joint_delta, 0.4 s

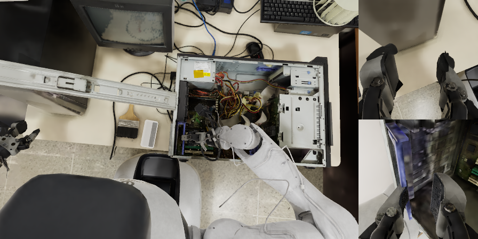R joints -29 -11 11 -120 39 10 47, 271 -140 170, -3 76 -65, 4 -64 -76, 27. L joints 146 -61 -143 -121 35 -42 -27, 251 452 205, 75 -30 -59, -36 -93 1, 45. Camera 228 -113 1025, 13 1 -99, 9 -100 1

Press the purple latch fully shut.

R498497498508499495504499 L500500500500500500500499
